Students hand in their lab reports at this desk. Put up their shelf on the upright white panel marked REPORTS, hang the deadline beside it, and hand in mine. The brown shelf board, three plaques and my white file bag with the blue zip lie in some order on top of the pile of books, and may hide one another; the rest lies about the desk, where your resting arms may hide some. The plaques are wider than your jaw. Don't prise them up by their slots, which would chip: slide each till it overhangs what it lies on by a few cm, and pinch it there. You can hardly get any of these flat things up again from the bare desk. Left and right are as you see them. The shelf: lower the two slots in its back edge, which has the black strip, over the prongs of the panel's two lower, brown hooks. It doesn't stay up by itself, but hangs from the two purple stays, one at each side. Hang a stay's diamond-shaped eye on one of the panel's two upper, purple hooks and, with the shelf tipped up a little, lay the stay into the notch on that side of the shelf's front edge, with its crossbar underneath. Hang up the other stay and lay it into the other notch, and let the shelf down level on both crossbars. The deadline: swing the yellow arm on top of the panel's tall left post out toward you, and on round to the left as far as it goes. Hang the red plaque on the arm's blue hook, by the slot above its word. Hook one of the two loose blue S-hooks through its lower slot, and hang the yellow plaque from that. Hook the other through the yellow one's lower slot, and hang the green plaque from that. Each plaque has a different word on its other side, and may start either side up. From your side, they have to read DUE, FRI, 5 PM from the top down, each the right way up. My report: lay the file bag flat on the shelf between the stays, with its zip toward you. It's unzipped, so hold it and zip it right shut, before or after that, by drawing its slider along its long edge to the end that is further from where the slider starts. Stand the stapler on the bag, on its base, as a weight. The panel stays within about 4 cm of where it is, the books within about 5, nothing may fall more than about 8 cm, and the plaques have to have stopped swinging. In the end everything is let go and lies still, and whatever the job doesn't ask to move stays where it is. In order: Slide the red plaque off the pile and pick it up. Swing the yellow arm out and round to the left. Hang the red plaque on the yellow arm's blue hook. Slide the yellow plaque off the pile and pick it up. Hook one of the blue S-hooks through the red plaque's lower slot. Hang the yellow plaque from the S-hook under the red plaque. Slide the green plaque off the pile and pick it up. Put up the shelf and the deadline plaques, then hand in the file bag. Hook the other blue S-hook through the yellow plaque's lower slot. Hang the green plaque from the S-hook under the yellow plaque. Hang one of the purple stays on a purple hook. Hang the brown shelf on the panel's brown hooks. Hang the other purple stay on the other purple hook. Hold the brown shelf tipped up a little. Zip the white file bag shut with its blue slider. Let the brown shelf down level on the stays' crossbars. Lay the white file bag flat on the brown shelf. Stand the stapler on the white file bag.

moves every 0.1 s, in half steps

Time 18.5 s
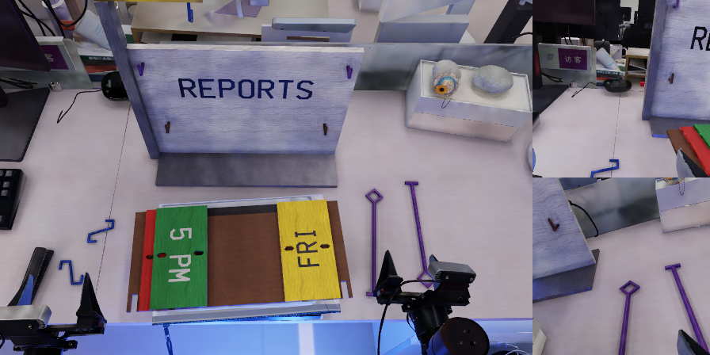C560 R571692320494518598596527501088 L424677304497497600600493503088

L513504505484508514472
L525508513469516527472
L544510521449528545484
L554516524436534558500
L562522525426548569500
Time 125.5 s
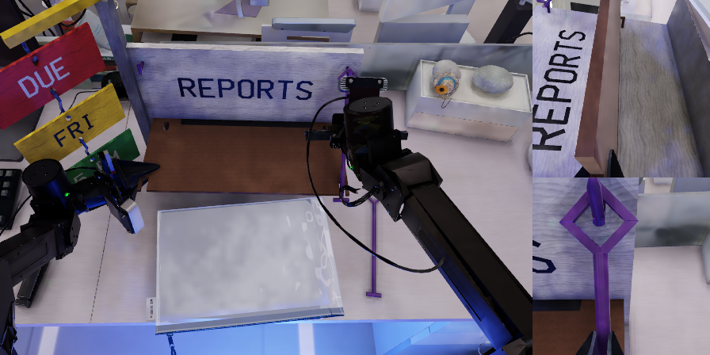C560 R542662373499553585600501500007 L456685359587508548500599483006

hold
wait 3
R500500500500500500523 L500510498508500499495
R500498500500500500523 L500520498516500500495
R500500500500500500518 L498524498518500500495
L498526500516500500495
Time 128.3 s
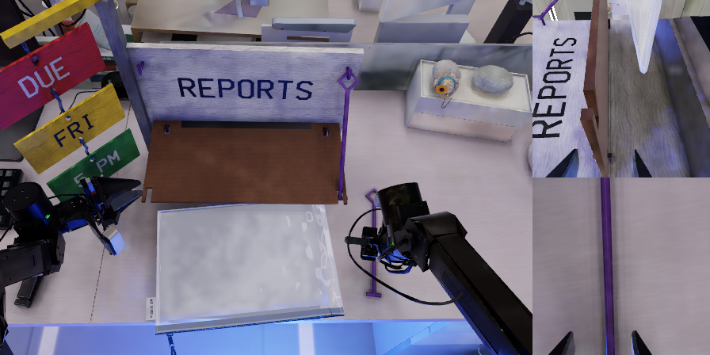C560 R564709328504596528599500487034 L447693353588506548495600496033

R501508490494500501500 L498508502
R501508490 L498506502
R499508490
R499508490
R501506492
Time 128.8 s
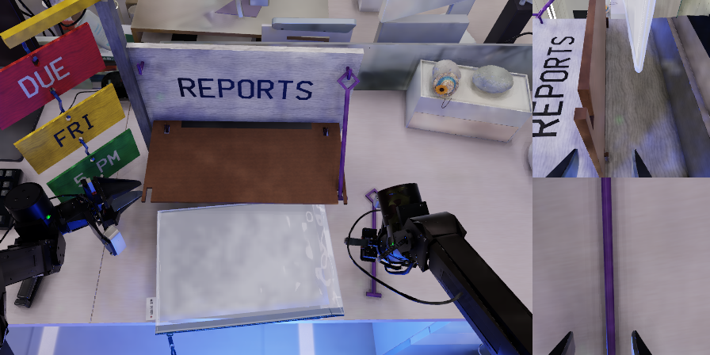C560 R564710327504596527599500487034 L447694353587507548495600496033

R501504494
hold
hold
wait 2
R501530508
R502558516
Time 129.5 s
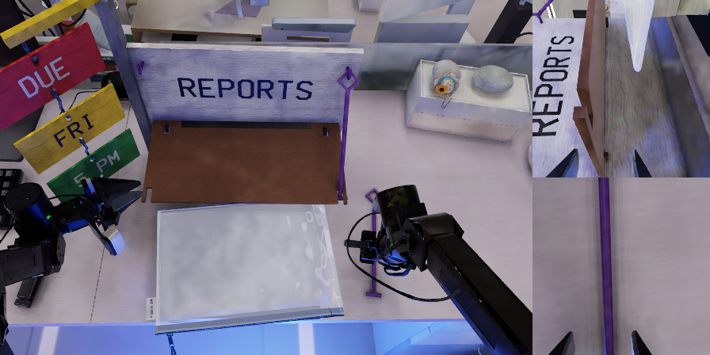C560 R564714327504597524599499487034 L447694353587507548495600496033

R500562520
R497546524
R498532520506498501500
R500526516
R501512512
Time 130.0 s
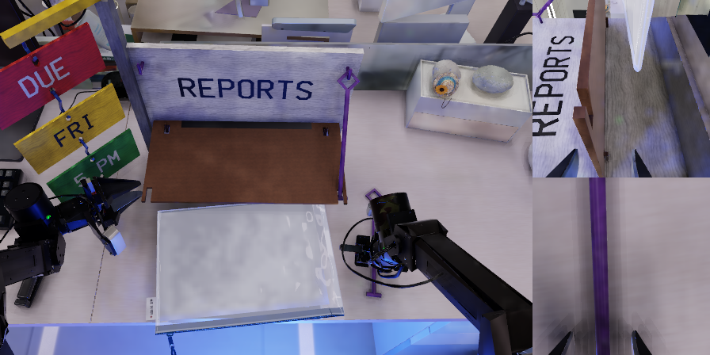C560 R564724330504597525599499488034 L447694353587507548495600496033

R499502508
R500502504502500500466
R500502504502500500466
R500500502500500500479
R498500500500500502493
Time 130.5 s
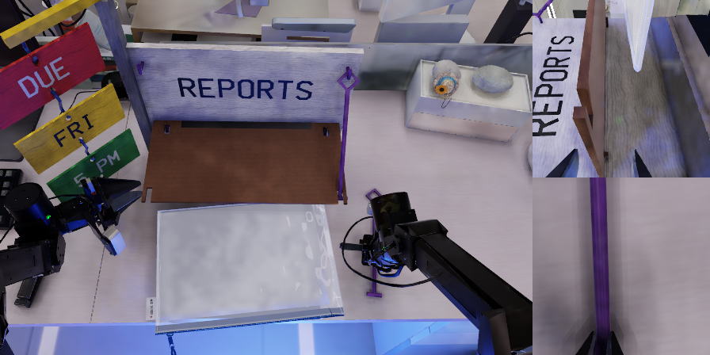C560 R565724330504597526599500487007 L447694353587507548495600496033

R498502500500500502493
R498502500500500502493
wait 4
R498480500
R498460500
R500446500
R504444502
R504466500
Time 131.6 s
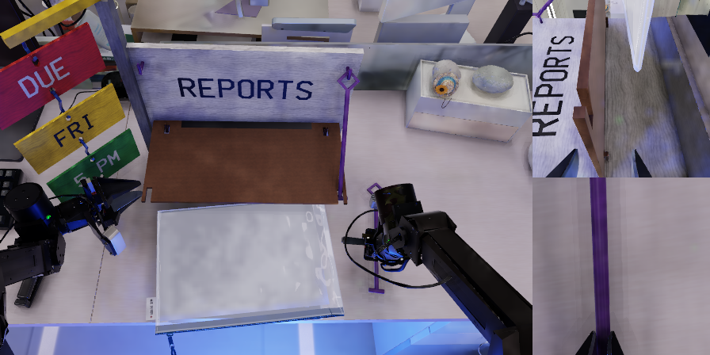C560 R564716330502597525599501488007 L447694353587507548495600496033

R504484498
R504494500
R502494502
R502492502
R504494502
R504494502
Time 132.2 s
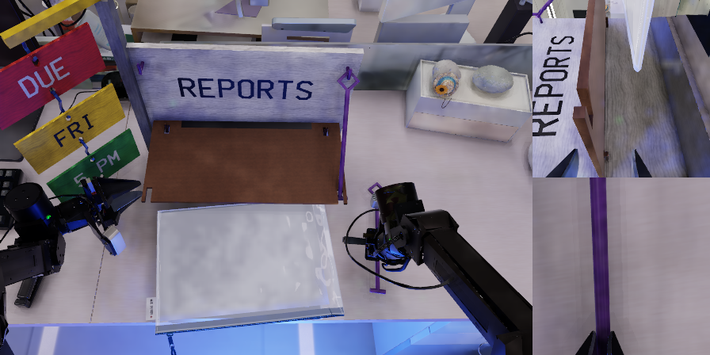C560 R564715330502597525599501488007 L447694353587507548495600496033

R502496504
R502496502
hold
hold
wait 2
R493468489500494500493 L495494475483498488500
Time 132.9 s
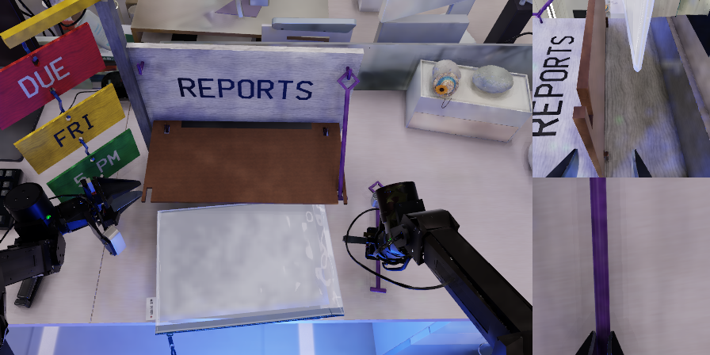C560 R564714330503597525599500488007 L446694353587507549495600494033

R486434480502490500493 L487490450464498478500
R477396467504482500493 L493474437457498471500
R473380455502478500493 L503462434459500471500
R472374445500478500493 L523454432457500469500
R472376441498478500493 L535448433455500469500
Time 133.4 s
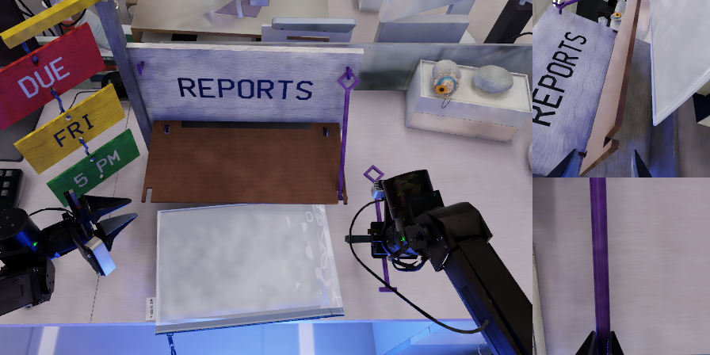C560 R559687323499595531600501501007 L447688338587505549516592463033

R470392444498480504493 L551444441440500459500
R467406452499484510493 L560444448427498450500
R455432465497490526493 L569446455410498440500
R446448478498494538493 L577444460402500433500
R427466490498498560493 L580450470397502429500
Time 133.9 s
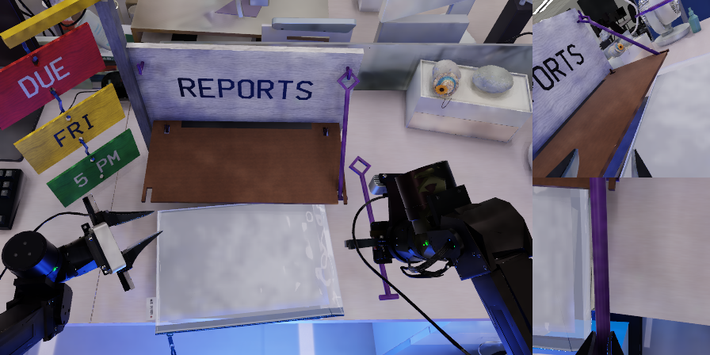C560 R549668315479593531598518511007 L463675327588499547543541420033

R413472501500502576493 L581454476395504427500
R382470516495498600493 L578458486395506427500
R358464527492490616493 L575458494397508425500
R356460533486478613493 L572460508397512425500
R368456534485470603493 L569460517399516425500
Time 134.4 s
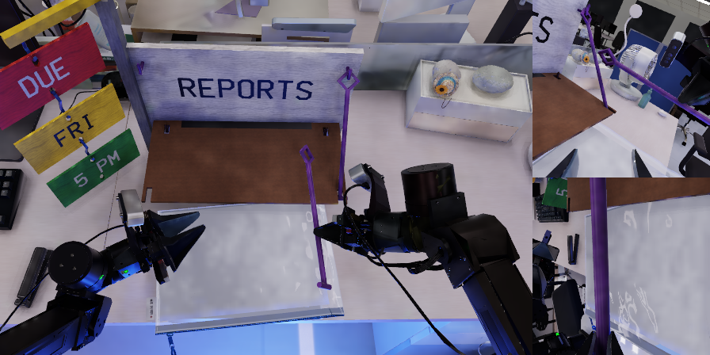C560 R523664319419555522558581509007 L482667325588488546534448421033

R398462529490470579493 L565462529401520425500
R423466520494474560493 L564464537403524425500
R459472508498484534493 L554470540415524433500
R482482500500492516493 L544472539426524442500
R494488497501496508493 L531476529445518454500
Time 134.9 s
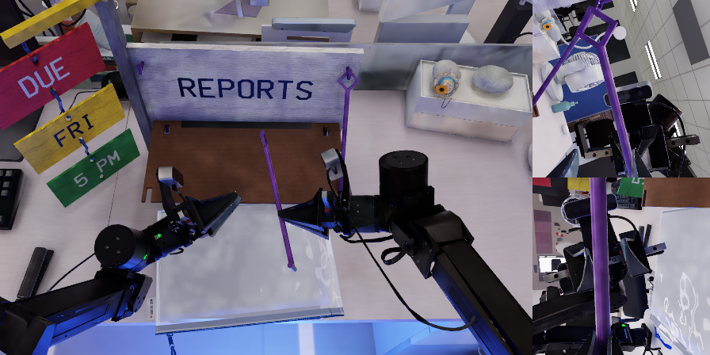C560 R511660323404527510528595510007 L496663334587476544487404474033

R496494496502496504493 L524480523458514463500
R497494494502496504493 L513486511478508480500
R497496494502496504493 L504488504493502491500
R498496496 L498488500
L498490500
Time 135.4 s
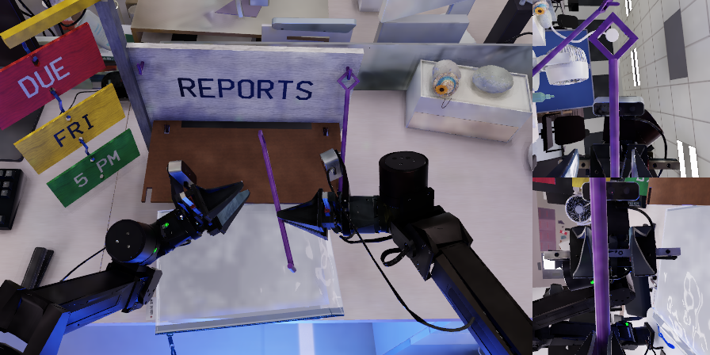C560 R511659323404525509526596510007 L498662336586473544475404489033

L500492498
L500490498
L498492498
L498492498
L500496498
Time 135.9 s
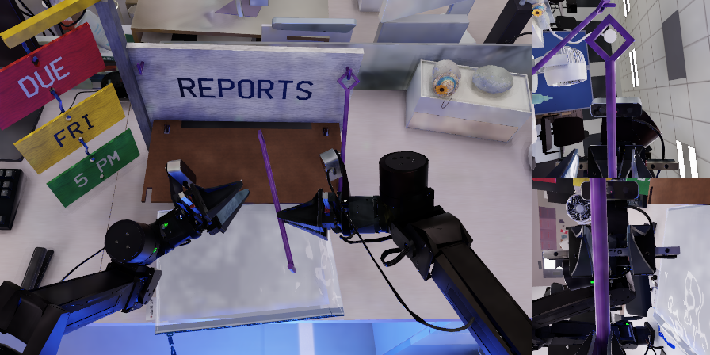C560 R511659322404525508526596511007 L498661336585472544475404488033

hold
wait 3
L523492510
L546482521498502502500
L558484526
L555496528495502506500
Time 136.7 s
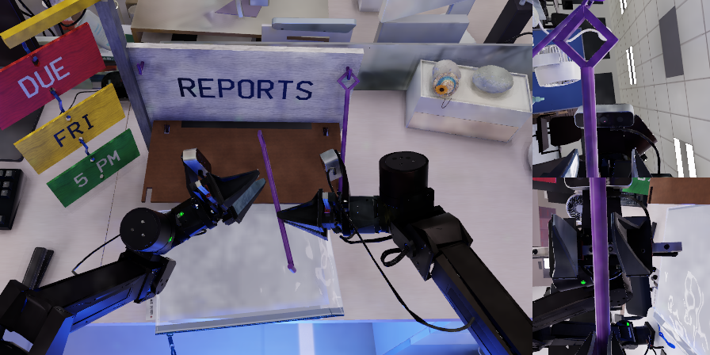C560 R511659322404525508526596511007 L506656339586471543474404488033

L534506520495500506500
L513510511
L503510506498500502467
L502508504500500502467
L502508504500500502481
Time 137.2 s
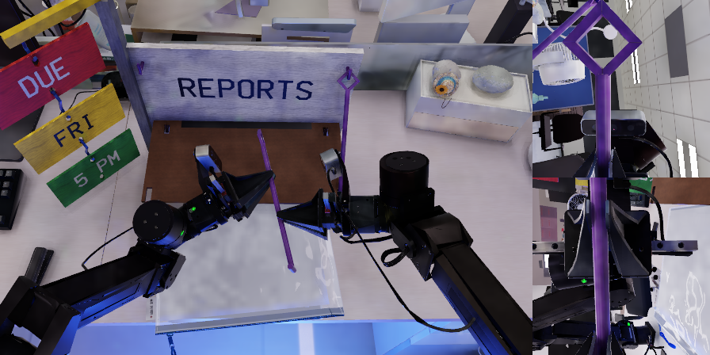C560 R511659322403524508525596512007 L509657340587473542475404490008

L500502504500498500494
L500502504500498500494
L500502504500498500494
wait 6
R500500502500500498528
R500500500500500498528
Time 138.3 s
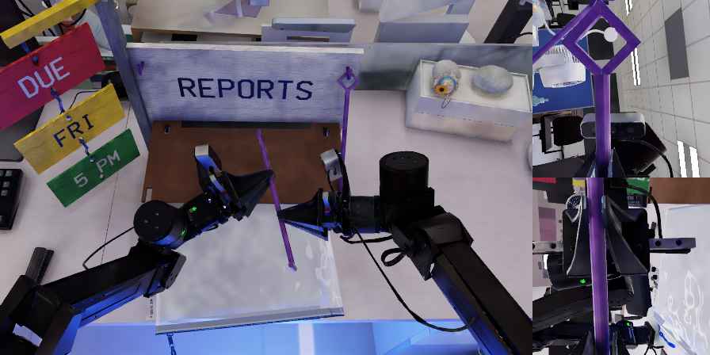C560 R511660322404526508526596510021 L509657341586473544475404489007

R500500500500500500521
R498496502502498500505 L505502490502506502494
R526488499504504504500 L482498500504490517494
R557482496503508508500 L458494514507474529494
R568482499503510510489 L422486534509452549494
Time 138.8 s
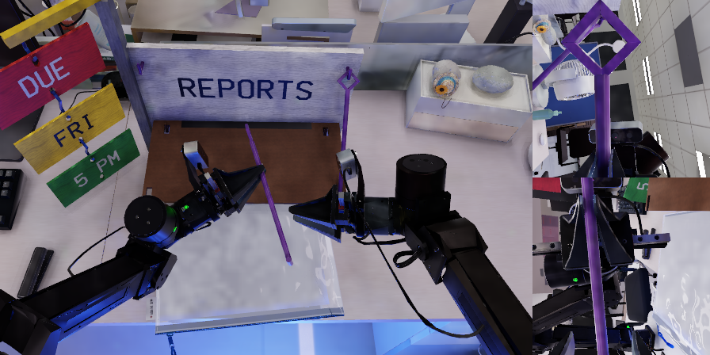C560 R518658323404523514525596510032 L504655343583481552488402484007

R564490505503510510489 L403490544509440565494
R568504525503518508493 L386498548505438587494
R576510544505526509500 L380502548499440602494
R592520566505534511500 L376504547492452614494
R600528577505538513500 L375508545485462619494
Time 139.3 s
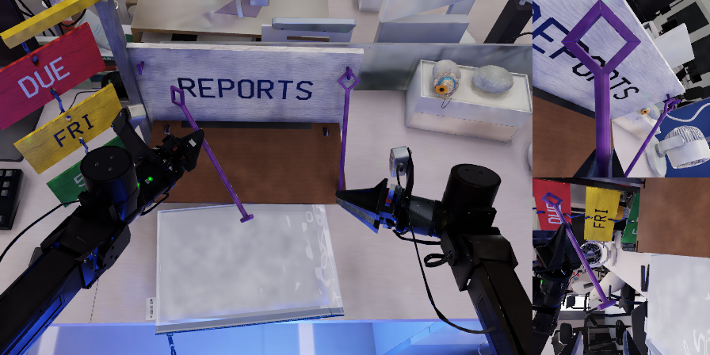C560 R537661333408516535520598508024 L478648355549525583560421488007

R598546583501536514500 L383514542478476616494
R592558584499534514500 L393520541470486611494
R572568580496524516500 L410524535465494601494
R554574578494518515500 L420520532466498591494
R523568569496508516500 L441520524470502571494
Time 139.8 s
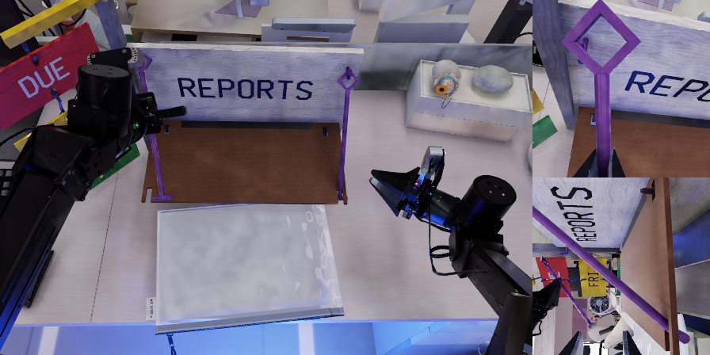C560 R555679353416509553509600498024 L457647367507562579599485503007

R500560560501502514500 L454518519476502554494
R478548554503494512500 L472522519482502532494
R467544549505492513500 L483522524490500517494
R462530538503494508500 L492518515495500508494
R463518530504498504500 L496510504
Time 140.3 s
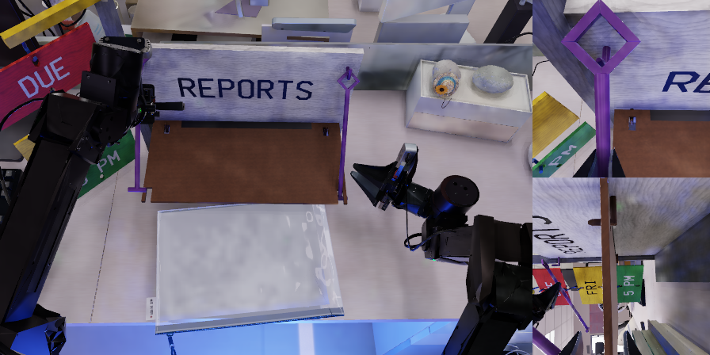C560 R549691364413502550501600498024 L452650373495568573600505502007

R478502518 L496500498
R493502507 L496500498
L496498496
L498498498
L498498498
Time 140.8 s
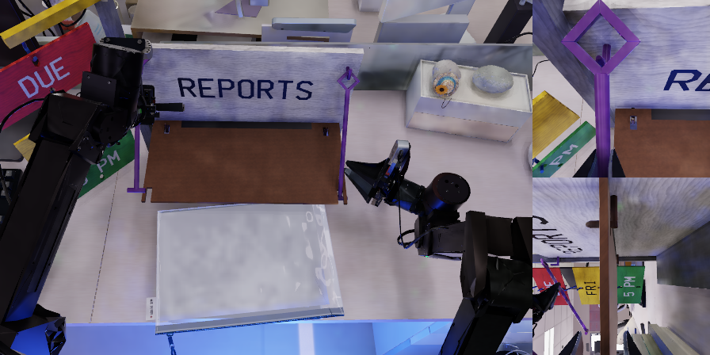C560 R546691365413501549501600499024 L452651373495568573600506502007

L498498498
L498498498
L500498498
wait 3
R481500510
R463500522
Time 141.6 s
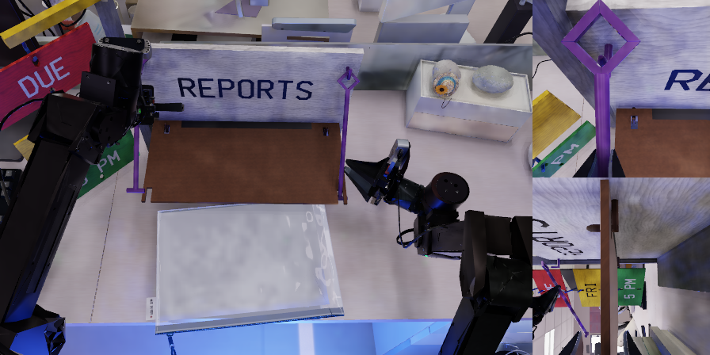C560 R545691367413500550500600500024 L452650373494568573600506502007

R453500527
R455502525
R474504517 L498508500498502498494
R489504507 L494518501496504496494
R498502502500500500476 L498522504
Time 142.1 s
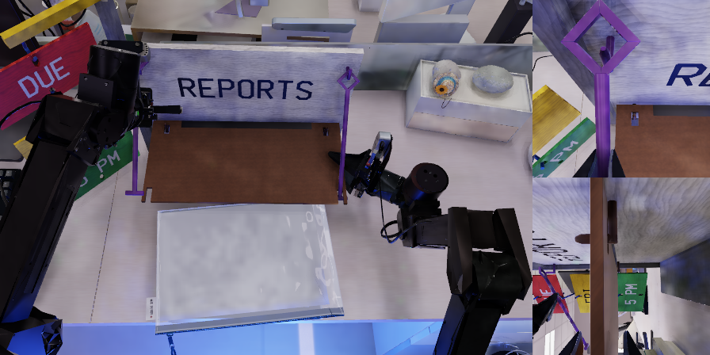C560 R538691370413500550500600499018 L451653372495570571600505502007

R500500500500500500476 L501520506502502496494
R500500500500500500488 L505518507
R500500500500500500495 L505516507506502499494
R500496500494500499495 L505516507506502499494
R500492500490500499495 L503516506506502499494
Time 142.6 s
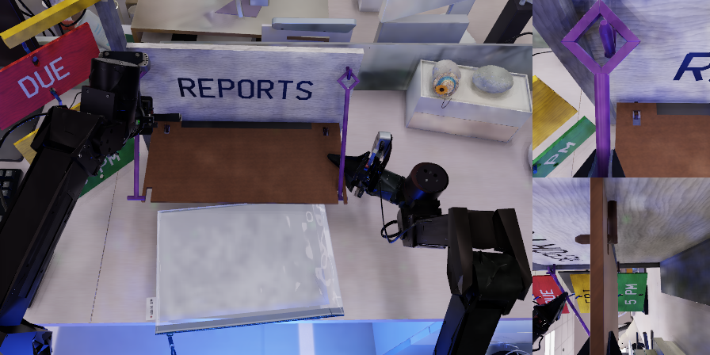C560 R538691370413501550500600498006 L451658373496569572600505502007

R500490500486500501495 L503506506506502499494
R500490500486500501495 L504500504
R500490500484500500495 L504496502
R500488500484500500494
R500488500484500500495
